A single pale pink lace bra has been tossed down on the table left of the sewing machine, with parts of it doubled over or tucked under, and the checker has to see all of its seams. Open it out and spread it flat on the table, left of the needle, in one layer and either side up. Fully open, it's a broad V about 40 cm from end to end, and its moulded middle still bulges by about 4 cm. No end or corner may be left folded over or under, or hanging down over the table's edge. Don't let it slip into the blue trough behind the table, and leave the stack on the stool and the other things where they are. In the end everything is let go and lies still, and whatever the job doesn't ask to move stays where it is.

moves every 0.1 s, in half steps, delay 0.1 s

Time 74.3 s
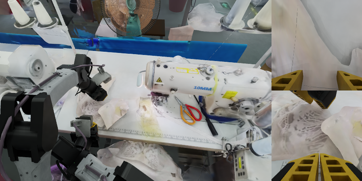C553 R452657323508539592600497493000 L455662365527592529573500432042

R497498503 L498504500
R497500503
R497502503
R497502503
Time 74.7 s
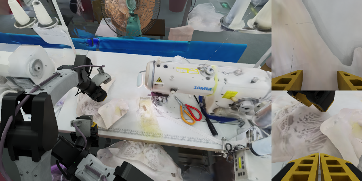C553 R452657323508539592600497493000 L455663365527592529573500432042

R496502501
R496502501
hold
R500504500
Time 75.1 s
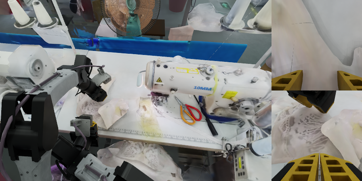C553 R452656324508538592600498493000 L455663365527592529573500432042

R500506500
R500508500
R500506500
R500506500 L500502500
R500506500 L500506500
R500506500 L500508500
R500506500 L500512498
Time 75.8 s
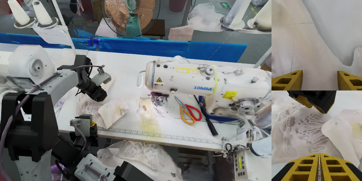C553 R452656324508538592600498493000 L455663365527592529573500432042

R500506500 L501512496
R500506500 L501510496
R500506500 L501510494
R500506500 L501510494
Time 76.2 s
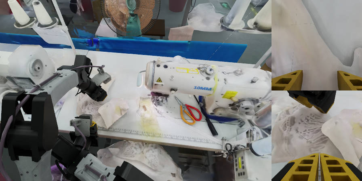C553 R451656324507539592600498493000 L455663366527591530573501432042

R500506500 L501510494
R500506500 L501510494
R500504500 L501510494
R500504500 L501510494
R500504500 L501508494
R500504500 L501508494
R500504500 L501508494
R502504500 L501508496
R502504500 L499506496
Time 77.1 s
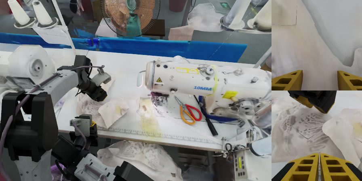C553 R451657324507539592600498493000 L455663366527591530573501432042

L501508496
L501506496
L499506496
L499506496
L499506496
L500506498
L500506498
L500506498
L500504498
L500504498
L500504498
L500504498
L500504498
L500504498
L500504498
R506506507498504500500 L491504506496488501500
R512510516496508501500 L483504514493476504500
R515510523496510501500 L476504521491466504500
R515502534497512507500 L469502527491460506500
R512492528500510508500 L471502525496466509500
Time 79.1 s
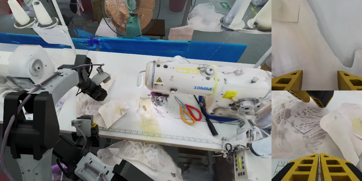C553 R453660325510541591599494491000 L454663366526593527578496438042

R510492527500510510500 L465502528498466511500
R507494523500510508500 L461502529499466513500
R507496523500510508500 L460502531499466515500
R506496519502508508500 L463502526499472515500
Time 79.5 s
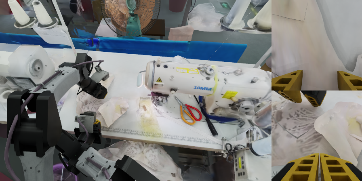C553 R455661328514543589599495487000 L453664368522594527586494450042

R506494519501508506500 L462502524499474513500
R506494519501508506500 L462502524499472513500
R509494523501508506500 L460500525499470515500
R511494522499510506500 L458500525501470514500
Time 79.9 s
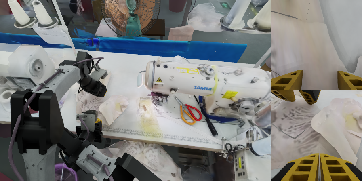C553 R456661330516543589599495485000 L451664369519595526590494457042

R508494519501508506500 L462500522503476512500
R501490514502506508500 L467502519503484512500
R498490511504504507500 L469500517503488512500
R498488509504504507500 L469500517503488512500
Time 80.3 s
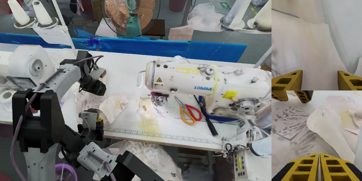C553 R457662331518544588598495483000 L450664370516595526593494463042

R500490508503504505500 L471500516504490511500
R500488508503504505500 L470500514504490511500
R500490508 L470500514504490511500
R501494506 L470500514504490511500
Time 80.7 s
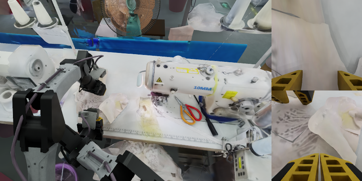C553 R456661332517544588598497482000 L450664370516595526593494463042

R503498503 L470500514504490511500
L470500514504490511500
L470500514504492511500
L470500514504492511500
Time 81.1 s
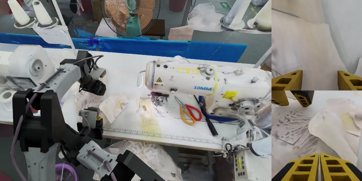C553 R457661332518544588598498481000 L450664370516595526593494464042

L470500514504492511500
L470500514504492511500
R503496503497496486514 L470500514504492511500
R503494505494490473509 L470500514504492511500
R502492510492486463510 L470500514504492511500
R503492512491484457500 L470500514504492511500
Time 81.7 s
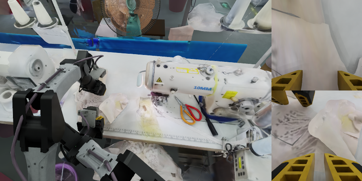C553 R457660333519544588598489484010 L450664370516595526593494464042

R503494512490484453510 L470500514504492511500
R502494510490482453508 L470500514504492511500
R502494510490482453512 L470500514504492511500
R502492510488482452508 L470500514504492511500
